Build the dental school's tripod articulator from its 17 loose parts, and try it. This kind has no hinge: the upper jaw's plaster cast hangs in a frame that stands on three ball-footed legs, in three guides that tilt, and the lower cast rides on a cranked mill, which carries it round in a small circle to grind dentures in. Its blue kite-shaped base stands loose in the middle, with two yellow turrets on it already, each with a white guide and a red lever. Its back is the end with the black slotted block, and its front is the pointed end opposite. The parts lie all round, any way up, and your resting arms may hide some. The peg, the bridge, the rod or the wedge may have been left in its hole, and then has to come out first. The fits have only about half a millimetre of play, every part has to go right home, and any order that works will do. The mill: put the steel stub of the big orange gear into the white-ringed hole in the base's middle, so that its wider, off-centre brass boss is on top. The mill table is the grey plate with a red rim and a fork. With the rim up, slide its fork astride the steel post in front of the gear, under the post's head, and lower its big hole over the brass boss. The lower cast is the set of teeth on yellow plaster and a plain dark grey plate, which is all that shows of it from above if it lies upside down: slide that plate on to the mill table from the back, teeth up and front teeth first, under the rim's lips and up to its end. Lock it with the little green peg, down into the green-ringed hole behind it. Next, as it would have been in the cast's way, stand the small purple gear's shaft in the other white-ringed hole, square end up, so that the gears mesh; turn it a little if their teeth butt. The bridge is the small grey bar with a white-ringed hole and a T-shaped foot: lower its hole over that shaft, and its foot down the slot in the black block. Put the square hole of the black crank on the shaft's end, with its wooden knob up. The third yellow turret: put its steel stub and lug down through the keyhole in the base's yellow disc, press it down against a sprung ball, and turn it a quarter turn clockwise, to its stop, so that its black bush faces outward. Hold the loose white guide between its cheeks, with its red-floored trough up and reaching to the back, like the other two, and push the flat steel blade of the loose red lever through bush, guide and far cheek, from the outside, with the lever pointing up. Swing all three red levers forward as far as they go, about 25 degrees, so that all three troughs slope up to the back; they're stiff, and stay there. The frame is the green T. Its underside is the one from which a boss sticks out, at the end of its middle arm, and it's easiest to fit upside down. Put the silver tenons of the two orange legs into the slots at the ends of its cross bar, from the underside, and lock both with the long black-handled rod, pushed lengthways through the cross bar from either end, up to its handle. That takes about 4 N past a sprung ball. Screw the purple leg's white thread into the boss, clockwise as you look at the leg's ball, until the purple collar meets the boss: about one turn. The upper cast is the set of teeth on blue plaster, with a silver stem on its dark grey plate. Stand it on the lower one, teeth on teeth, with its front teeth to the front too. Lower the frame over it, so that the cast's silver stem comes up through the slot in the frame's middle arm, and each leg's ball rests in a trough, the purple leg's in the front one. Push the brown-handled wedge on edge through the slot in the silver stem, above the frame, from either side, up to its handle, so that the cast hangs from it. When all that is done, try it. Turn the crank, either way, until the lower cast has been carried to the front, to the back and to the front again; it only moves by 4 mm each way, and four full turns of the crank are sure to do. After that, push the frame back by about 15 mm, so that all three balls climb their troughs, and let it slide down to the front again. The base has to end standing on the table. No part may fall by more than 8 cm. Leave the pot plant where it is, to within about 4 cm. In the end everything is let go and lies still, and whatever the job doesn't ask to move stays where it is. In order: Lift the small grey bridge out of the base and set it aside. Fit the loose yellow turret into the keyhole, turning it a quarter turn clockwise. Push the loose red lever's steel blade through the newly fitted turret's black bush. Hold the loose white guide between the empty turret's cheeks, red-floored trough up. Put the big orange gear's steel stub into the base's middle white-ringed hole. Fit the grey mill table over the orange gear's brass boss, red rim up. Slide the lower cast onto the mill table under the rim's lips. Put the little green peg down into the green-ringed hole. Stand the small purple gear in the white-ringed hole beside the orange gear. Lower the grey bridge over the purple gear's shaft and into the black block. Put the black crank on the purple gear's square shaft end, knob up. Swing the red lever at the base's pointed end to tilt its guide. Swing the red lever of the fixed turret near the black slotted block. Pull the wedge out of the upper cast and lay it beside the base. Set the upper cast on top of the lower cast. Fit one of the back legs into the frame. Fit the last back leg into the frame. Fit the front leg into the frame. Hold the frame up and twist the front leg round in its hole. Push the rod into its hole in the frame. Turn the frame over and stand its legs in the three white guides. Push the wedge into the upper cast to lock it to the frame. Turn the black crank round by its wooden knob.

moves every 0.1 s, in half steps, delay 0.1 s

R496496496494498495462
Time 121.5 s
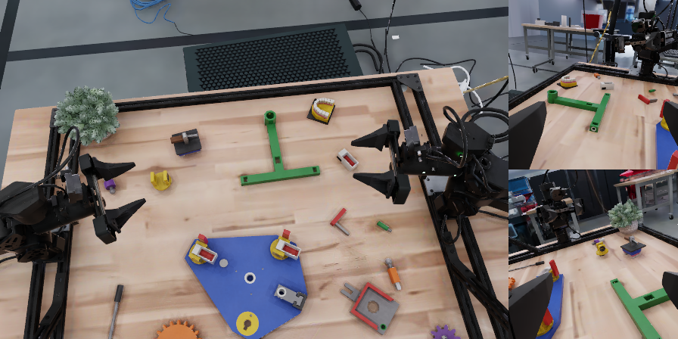C566 R545680333401507508510524597080 L441679322592502539539492408080

R495494491489498491462
R486486482482496482474
R478484478475494473493
R463478466468492461500
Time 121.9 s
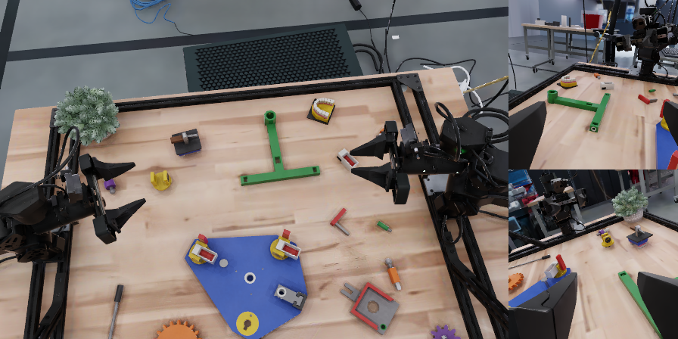C566 R543678331402517505510531595043 L441679322592502539539492408080

R454480457465492452500
R441488448467494446500
R434500441472496443500
R429512426482496442500
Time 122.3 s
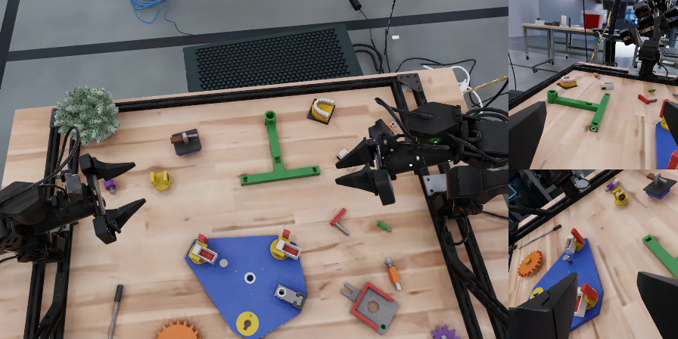C566 R533676321413549492519547586043 L441679322592502539539492408080

R428524420488496440500
R433536411498498443500
R439548403503500446500
R452558399511500453500
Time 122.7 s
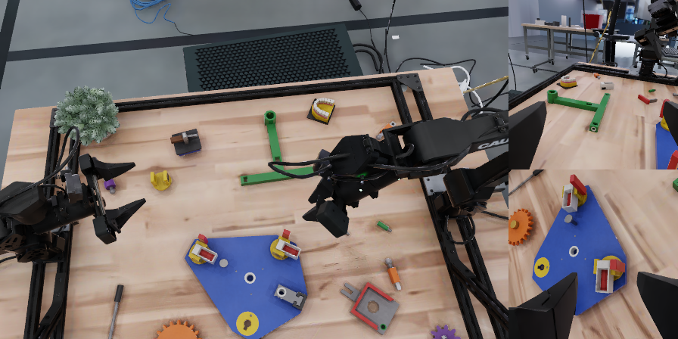C566 R519683305441580487536540584043 L441679322592502539539492408080

R460564399514500457500
R474572399518498462500
R482574402522498466500
R495568415521498472500
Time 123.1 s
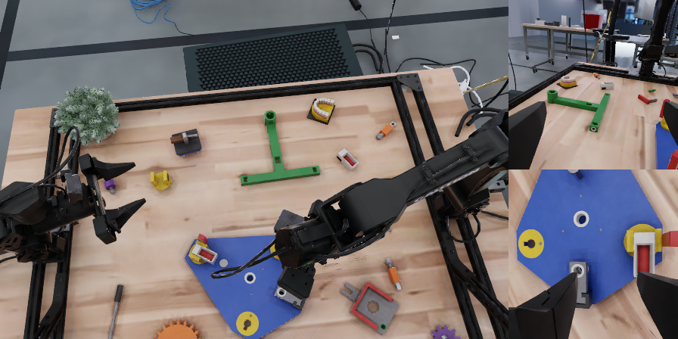C566 R512697284467594497543519588043 L441679322592502539539492408080

R501560432520500478500
R503542454515500487500
R503530468511500493500
R501514486
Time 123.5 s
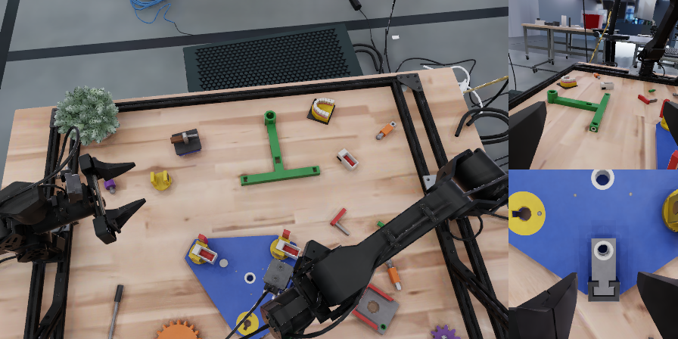C566 R513708272479597509544501590043 L441679322592502539539492408080

R500504496
hold
hold
hold
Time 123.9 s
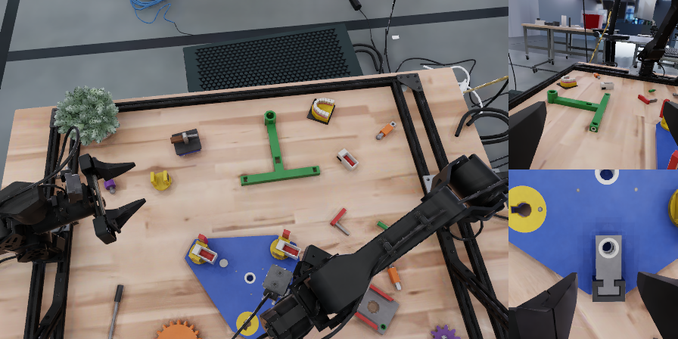C566 R513709271480598510544500590043 L441679322592502539539492408080

hold
R500506500
R498512504
R496518504
R496520504
R496518504
R498512504
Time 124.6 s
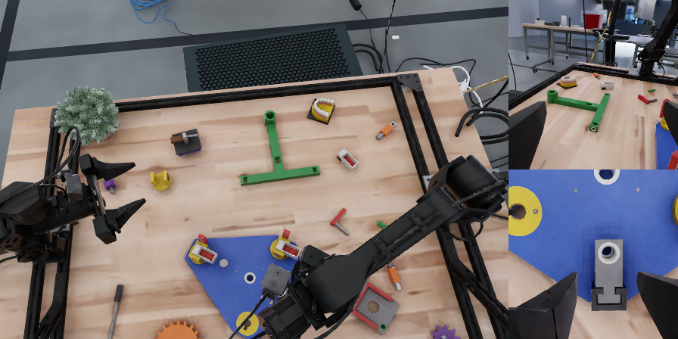C566 R512712271480598510544500590043 L441679322592502539539492408080

R498510502
R498512502
R498514502
R498514502500500502500
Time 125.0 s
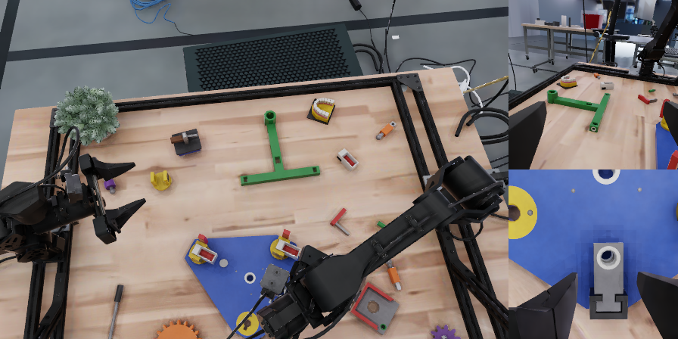C566 R512714272480597510544500590043 L441679322592502539539492408080

R498512502
R498510502
R498508502
R500506504
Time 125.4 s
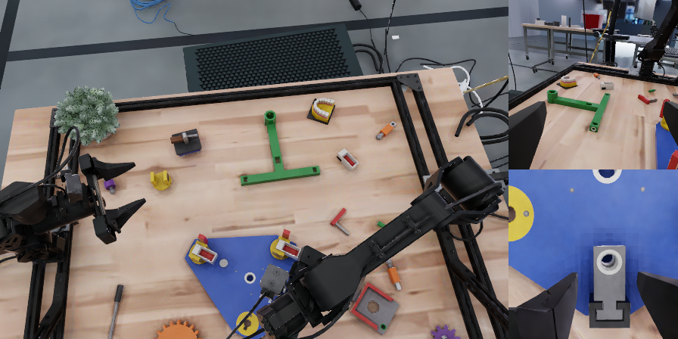C566 R511717272479597510544500590043 L441679322592502539539492408080

R500506502
R498508502
R496510502
R498510502
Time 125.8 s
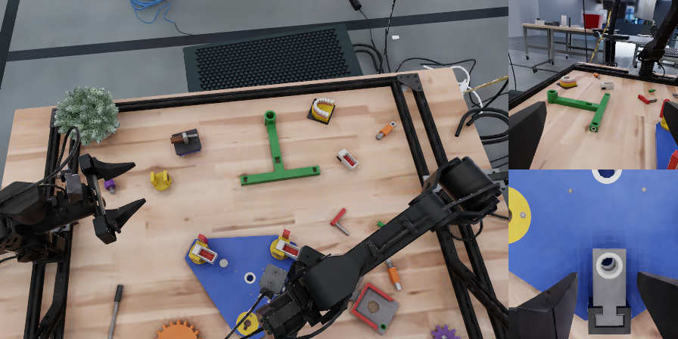C566 R511718272479597510544500590043 L441679322592502539539492408080

R498510502
R500506502
R500506502
R500508502
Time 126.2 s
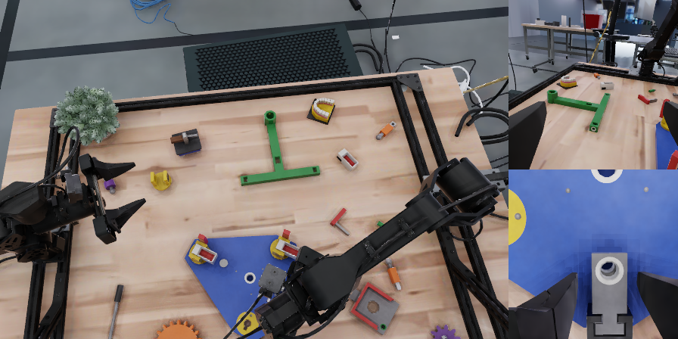C566 R511720273479597510544500590043 L441679322592502539539492408080

R498506500502500500471
R500502500502498500471
R498500500500500500481
R500500500500500500491
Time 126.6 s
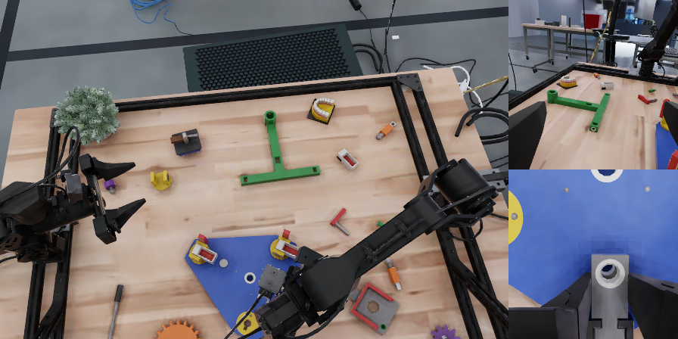C566 R511721273479597511544499590024 L441679322592502539539492408080

R500498500500500500491
R500500500500500500491
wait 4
R500496500
R502492500
R500490500
R500492500
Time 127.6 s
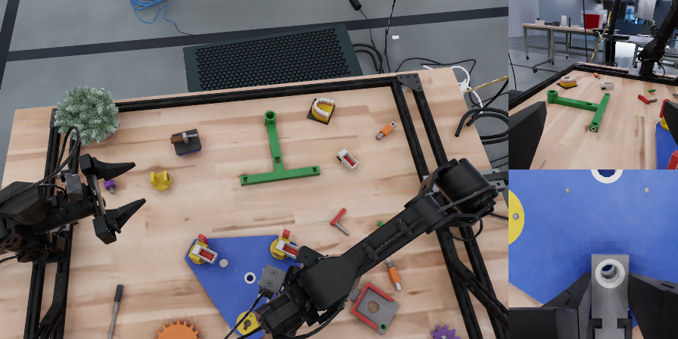C566 R511720273479597511544500590024 L441679322592502539539492408080

R498490500
R498490500
R498488500
R500490500
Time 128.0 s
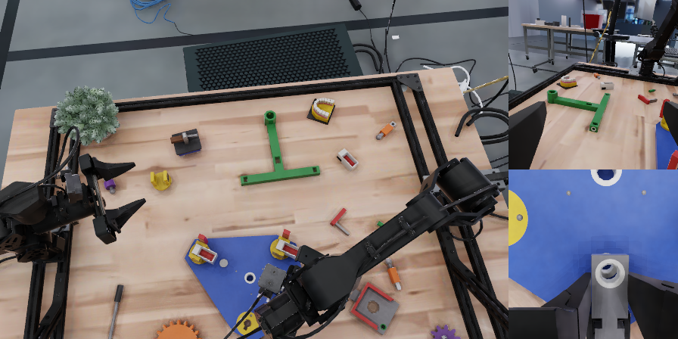C566 R511718273479597511544499590024 L441679322592502539539492408080

R500490500
R500490500
R500488500
R500490500
